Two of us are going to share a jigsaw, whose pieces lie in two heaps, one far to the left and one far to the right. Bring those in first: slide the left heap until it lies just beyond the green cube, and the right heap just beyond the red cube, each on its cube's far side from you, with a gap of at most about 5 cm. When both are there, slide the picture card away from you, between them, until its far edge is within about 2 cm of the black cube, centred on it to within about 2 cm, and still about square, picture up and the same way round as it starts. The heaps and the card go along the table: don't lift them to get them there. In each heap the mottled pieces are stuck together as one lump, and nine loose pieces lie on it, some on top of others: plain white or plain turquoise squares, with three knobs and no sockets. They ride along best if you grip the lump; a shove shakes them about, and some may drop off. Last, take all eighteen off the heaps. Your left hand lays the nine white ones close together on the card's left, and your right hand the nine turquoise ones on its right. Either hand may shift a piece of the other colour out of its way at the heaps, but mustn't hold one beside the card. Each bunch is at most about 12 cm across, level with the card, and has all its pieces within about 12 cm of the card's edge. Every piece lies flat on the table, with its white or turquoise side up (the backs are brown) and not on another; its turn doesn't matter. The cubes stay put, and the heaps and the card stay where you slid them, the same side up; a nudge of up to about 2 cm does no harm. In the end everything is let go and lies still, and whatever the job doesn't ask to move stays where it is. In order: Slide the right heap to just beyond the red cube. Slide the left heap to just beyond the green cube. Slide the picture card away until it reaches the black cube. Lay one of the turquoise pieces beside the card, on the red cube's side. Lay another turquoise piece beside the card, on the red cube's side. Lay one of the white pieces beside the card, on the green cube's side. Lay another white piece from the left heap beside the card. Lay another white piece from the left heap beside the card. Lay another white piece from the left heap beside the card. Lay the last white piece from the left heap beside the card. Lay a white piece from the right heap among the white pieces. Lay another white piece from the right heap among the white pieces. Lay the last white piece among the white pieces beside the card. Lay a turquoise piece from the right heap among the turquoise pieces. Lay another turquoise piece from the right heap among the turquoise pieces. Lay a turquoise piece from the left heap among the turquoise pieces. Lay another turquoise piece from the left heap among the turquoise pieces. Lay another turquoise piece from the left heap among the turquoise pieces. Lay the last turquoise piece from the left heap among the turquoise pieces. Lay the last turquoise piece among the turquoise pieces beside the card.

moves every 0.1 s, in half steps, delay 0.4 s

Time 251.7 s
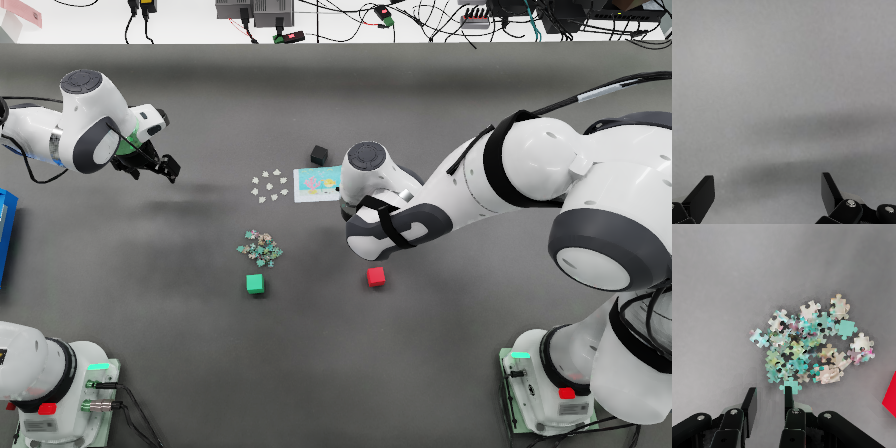C566 R515751353500600499544500410027e582602304 L390737383500600500599500489090e366590302

R509504480
R508502484
R508500486
R508500488
R508498490
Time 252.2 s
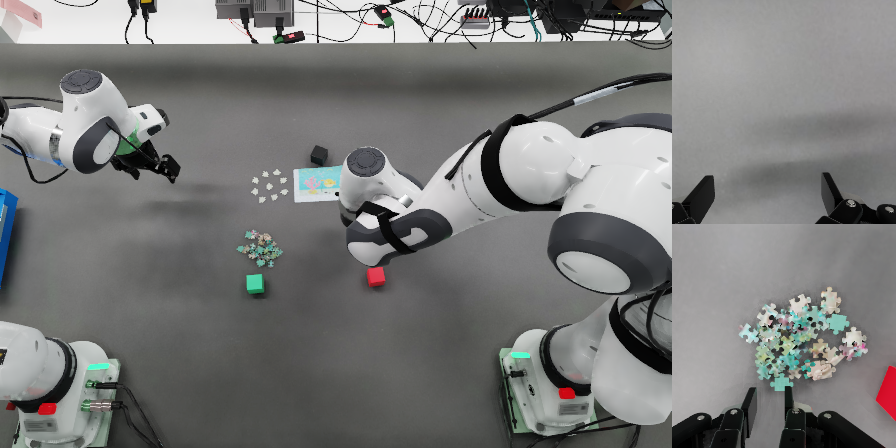C566 R515752351500600500544500410027e581602303 L390737383500600500599500489090e366590302

R506494494
R504492498
R502490500
R502490500
R502492500
